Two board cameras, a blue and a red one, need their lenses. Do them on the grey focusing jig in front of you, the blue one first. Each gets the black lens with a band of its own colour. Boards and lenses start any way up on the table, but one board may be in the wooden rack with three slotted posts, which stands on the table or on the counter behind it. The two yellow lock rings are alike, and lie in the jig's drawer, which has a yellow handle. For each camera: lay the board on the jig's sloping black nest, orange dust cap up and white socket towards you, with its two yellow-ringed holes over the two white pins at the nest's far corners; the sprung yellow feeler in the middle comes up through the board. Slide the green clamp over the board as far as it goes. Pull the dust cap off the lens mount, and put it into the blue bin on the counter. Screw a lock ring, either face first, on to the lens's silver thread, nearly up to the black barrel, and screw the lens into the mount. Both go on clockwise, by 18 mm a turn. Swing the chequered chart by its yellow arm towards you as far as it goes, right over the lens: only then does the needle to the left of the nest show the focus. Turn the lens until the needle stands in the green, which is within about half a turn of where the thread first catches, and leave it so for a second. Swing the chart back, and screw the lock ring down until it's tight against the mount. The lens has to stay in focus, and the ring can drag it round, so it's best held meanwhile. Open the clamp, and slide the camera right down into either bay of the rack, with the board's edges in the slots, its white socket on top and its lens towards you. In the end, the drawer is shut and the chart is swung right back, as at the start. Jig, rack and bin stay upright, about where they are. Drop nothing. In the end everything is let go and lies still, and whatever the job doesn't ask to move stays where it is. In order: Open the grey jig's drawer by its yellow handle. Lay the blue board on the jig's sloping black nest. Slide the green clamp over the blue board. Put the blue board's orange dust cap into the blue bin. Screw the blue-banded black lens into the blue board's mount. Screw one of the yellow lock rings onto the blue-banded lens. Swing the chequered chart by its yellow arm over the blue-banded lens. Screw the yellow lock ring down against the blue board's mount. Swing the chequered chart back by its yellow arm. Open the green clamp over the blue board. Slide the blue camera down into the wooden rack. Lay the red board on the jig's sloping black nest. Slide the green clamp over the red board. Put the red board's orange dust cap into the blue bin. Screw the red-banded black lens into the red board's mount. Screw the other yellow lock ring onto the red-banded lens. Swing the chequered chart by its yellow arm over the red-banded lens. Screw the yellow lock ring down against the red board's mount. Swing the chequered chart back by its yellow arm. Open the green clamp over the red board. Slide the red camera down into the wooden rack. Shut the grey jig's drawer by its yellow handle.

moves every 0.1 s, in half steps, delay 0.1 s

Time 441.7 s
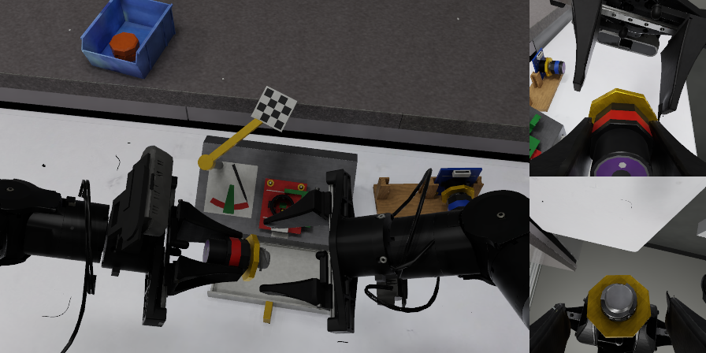C555 R499630319413546518493525403063 L492630319595532505505503400034

R518486499539484493500
R510494500575464486500
R504498501604448480500 L501522486499508514490
R502500502614444477500 L501542471497518529490
R502500502616442476500 L502560465496524542490
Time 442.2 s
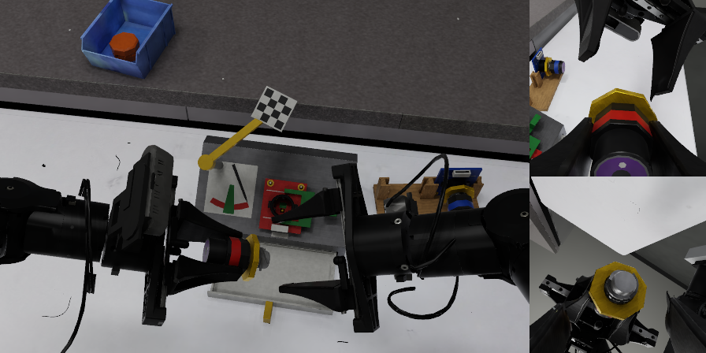C555 R501627318412544519513559421063 L492630319594534504503503400034

R502502502614442477500 L501572461495526548490
R503502504616442476500 L498576470497522551490
R503502506616442476500 L496574478500520553490
R501502508616442478500 L492572491504514554490
R501502508616442478500 L488570502506510556490
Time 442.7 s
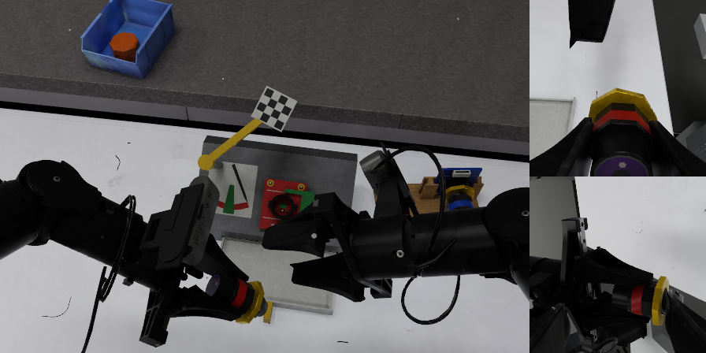C555 R501627316412544516543590488063 L493640312581558487486499401034

R501504506614440477500 L485566515512506555490
R499502506614440477500 L483562528518504552490
R518528509580456469500 L485552539526500550490
R537554511545474459500 L487546547529498547490
R533550512518492468500 L492530542526498532490
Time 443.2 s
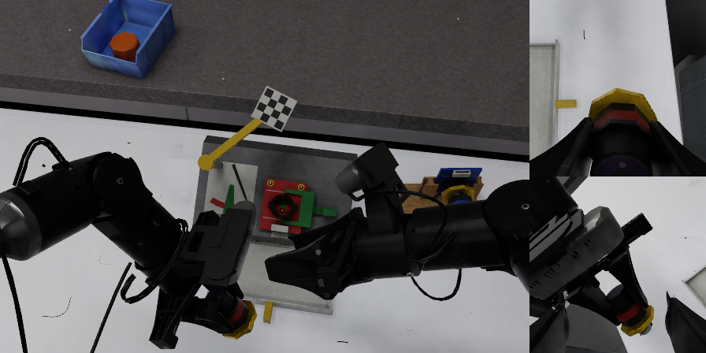C555 R503629315414549513543556571063 L491653312551584484478495403034

R544554520512500465500 L494524552532496529490
R554556526513504461500 L495520562538496529490
R569560532516504454500 L502514575547494534490
R576560537517504450500 L506508584551494533490
R581550540517504452468 L513496593556494528490
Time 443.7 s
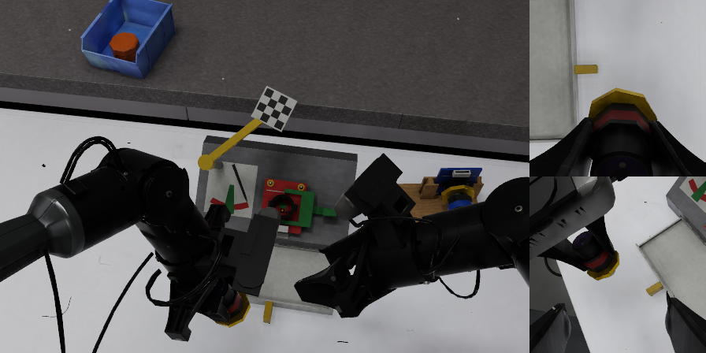C555 R512640316429569514552537577063 L489657319529596496478503402034

R582544544519506452468 L519486598561494523490
R584540547522506453480 L527472601566494518490
R587536549524506453500 L536460603570496513490
R590532554526506452500 L548446605572498507490
R592528556526504452500 L558436603574500502490
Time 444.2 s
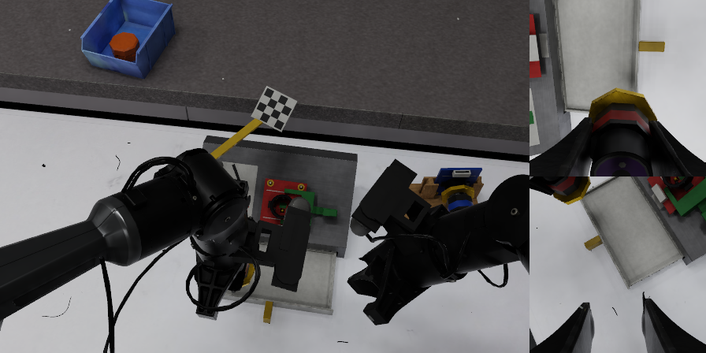C555 R525648320450585519557515581031 L491658329510597521481522404034

R593526560528502452500 L564432590569502497490
R593524562530500452500 L568428579564506492490
R591524562532498451500 L562438560551508488490
R591522562532494451500 L556444548542510486490
R587522561532490451500 L544450540533478467490
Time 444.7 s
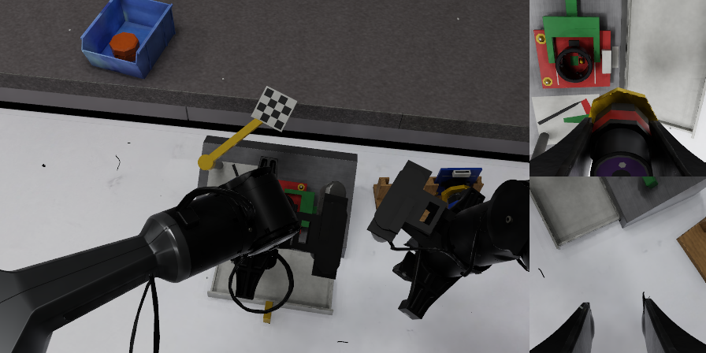C555 R541653327475592530555488583031 L499654339503589546484546412034

R584524559532488451500 L536452538525446448490
R578520559532482451500 L530450539522422433490
R572514558532478453500 L526448540521414427490
R566508559532474453500 L526448540520412425490
R560506558532472453500 L524448540520412425490
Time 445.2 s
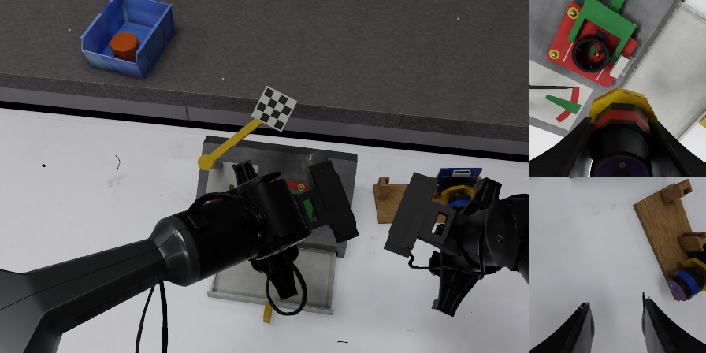C555 R554659333496591541542465584031 L501654340501588548535545418034

R546508552527472458500 L522448539519412427490
R537510546524474463500 L520448539519412427490
R523504536520480474500 L521452545523446447490
R516496532517484483500 L522456551528480466490
R509488529516488489500 L522462553532504484490
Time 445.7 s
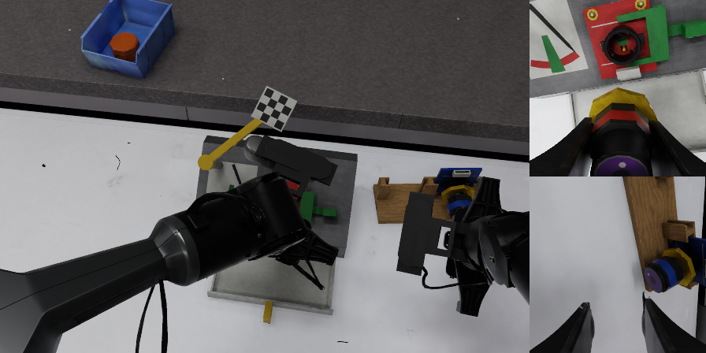C555 R563663338509587548521451585031 L501654340501588547593516468034

R508486529517490491500 L520466553531512490490
R506486529515492493500 L519468549529514492490
R505486528515492493500 L519470549529516494490
R505488526513492493500 L519470547528516495490
R504490520511494494500 L519470545528516495490
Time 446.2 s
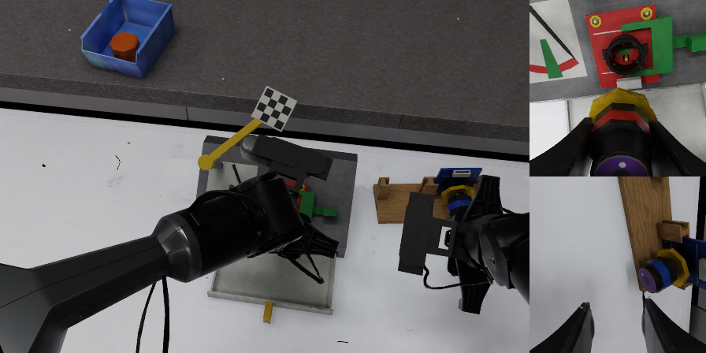C555 R564663340509586551518449584031 L501656343501587548595514471034

R502492512507496497500 L519468545528516495490
R501496506 L518462543528516495490
L520458541529516494490
L520454539529516494490
L520452539529516494490
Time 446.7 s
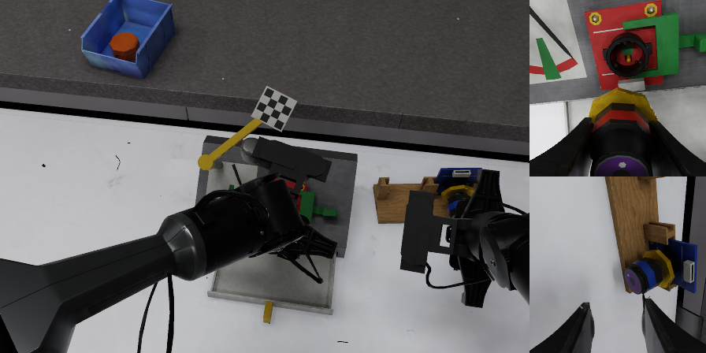C555 R564662342510584554515445582031 L501659344500588548595515471034

L520452539529516494490
L521452537529516492490
L518456533525514493490
L515462528522512496490
L510468522516510497490
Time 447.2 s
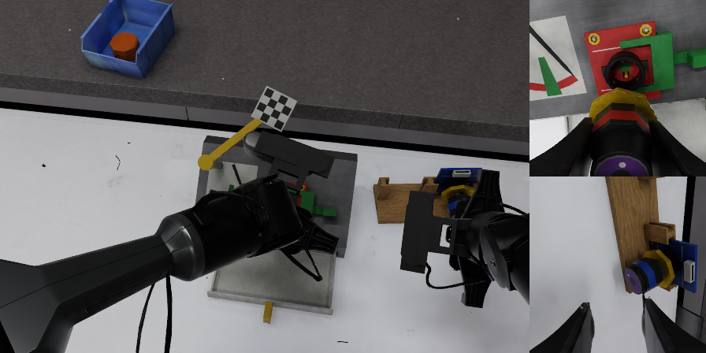C555 R564662342510584554515445582031 L502656346504585553594515469034

L507478515512506498490
L504488509506504499490
L501496504
hold
hold
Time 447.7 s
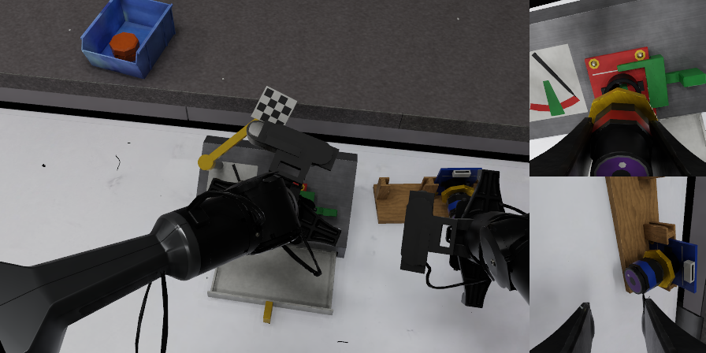C555 R564662342510584554515445582031 L503653349507581558593516467034

L503502504
L503504507502500500490
L504508511
L505512513
L503518514
L502524512
L502524512
L501518508
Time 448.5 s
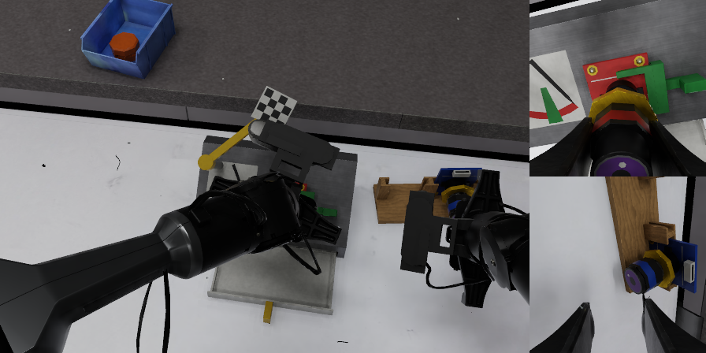C555 R564662342510584554515445582031 L504654350507580559593516466034

L501514504
L499512504
L498512502
L498512502
L500510502
L500508502
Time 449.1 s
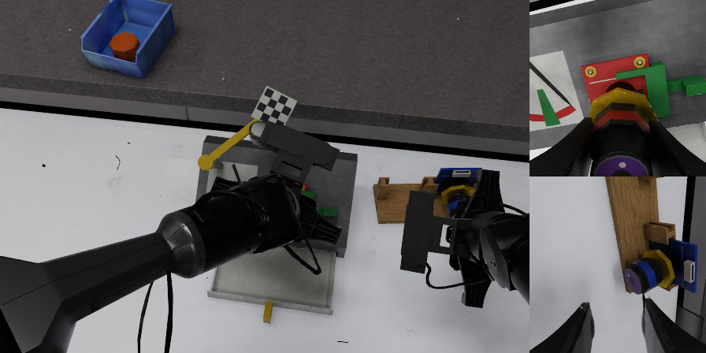C555 R564662342510584554515445582031 L504656351507580559593516467034

L500502500
L500498500
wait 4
L500498502
L500500502
L501500504
L501502504
L501504504
L503506504
L503508506
L503508506
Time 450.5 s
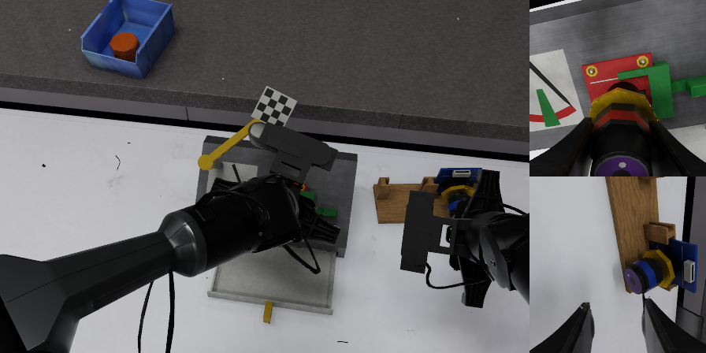C555 R564662342510584554515445582031 L504657351507581559593516467034

L503508506
L503508506
L503506506499490492490
L503506506497478484490
L503506506496470478490
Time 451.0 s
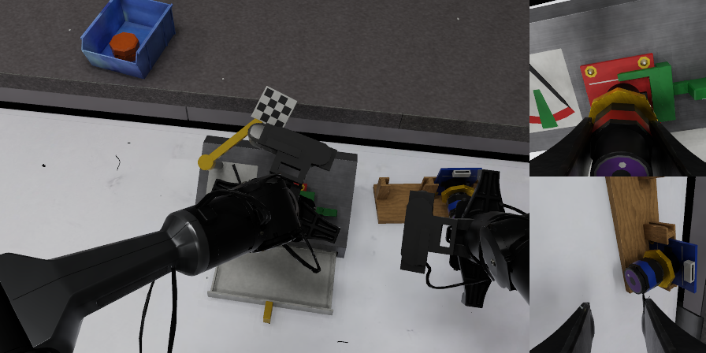C555 R564662342510584554515445582031 L504658352507581558594514470034

L501508504496468476490
L501510504496468476490
L501510504496468476490
L499510504497478486490
L499510504499490494490
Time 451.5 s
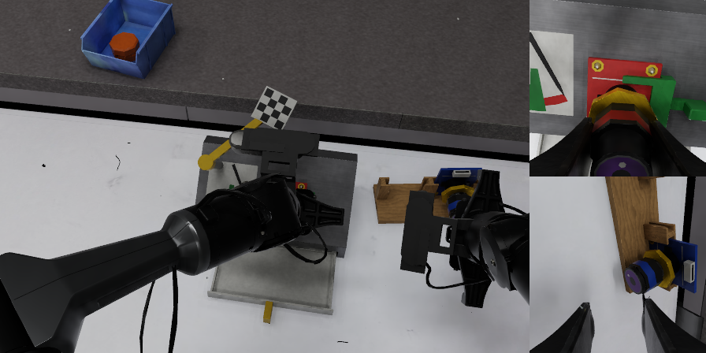C555 R564662342510584554515445582031 L504659352506581558600498492034

L499508504
L499508504
L499508504
L498506502
L498504502
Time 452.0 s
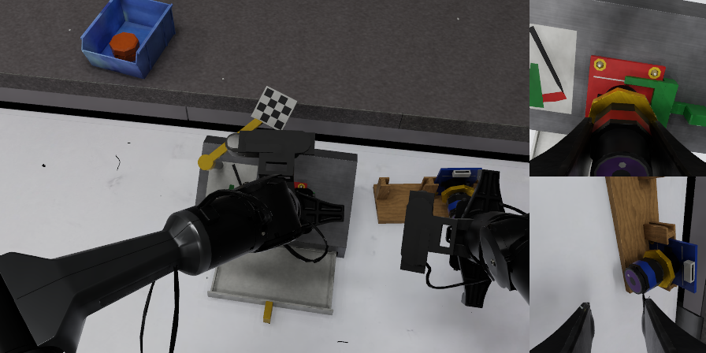C555 R564662342510584554515445582031 L504659352506581558600496495034

L498504502
L500504502
L498504502
L498504502
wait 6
L500504500503524518490
L498504500507546535490
L498504502509564549490
L498504502510572553490
L498504502510574555490
L498504502510572555490
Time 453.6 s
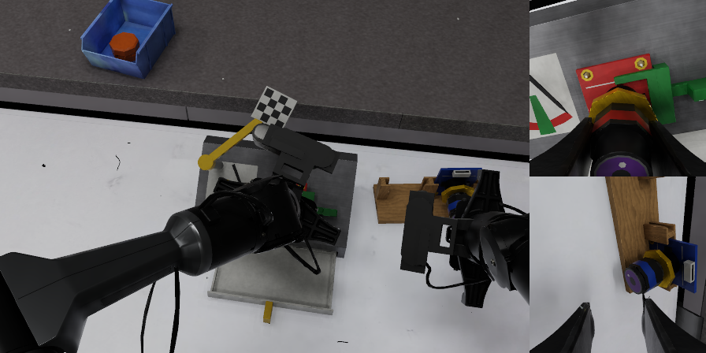C555 R564662342510584554515445582031 L504659353507580559592517466034

L498504502508572553490
L498504502508572553490
L500504502508572555490
L500504500508570553490
L500502500508570553490
